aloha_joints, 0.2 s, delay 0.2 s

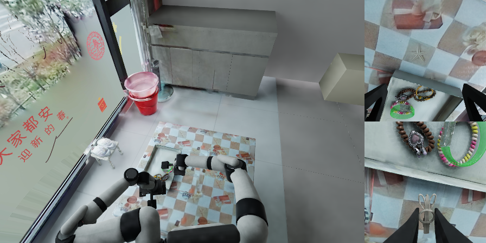R joints -66 6 -83 -75 36 54 -25, 456 53 78, 13 12 -98, 98 -13 11, 18. L joints -24 80 -32 -138 -36 -46 -77, 309 196 148, 2 4 -100, -2 100 4, 89. Camera -87 42 1148, 67 -3 -74, -9 -100 -3
[-0.422, 1.395, -0.552, -2.403, -0.626, -0.808, -1.344, 0.99, -1.154, 0.113, -1.449, -1.301, 0.632, 0.950, -0.438, 0.20]

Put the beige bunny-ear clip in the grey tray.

[-0.422, 1.395, -0.552, -2.403, -0.626, -0.808, -1.344, 0.99, -1.157, -0.097, -1.481, -1.068, 0.433, 0.786, -0.617, 0.00]
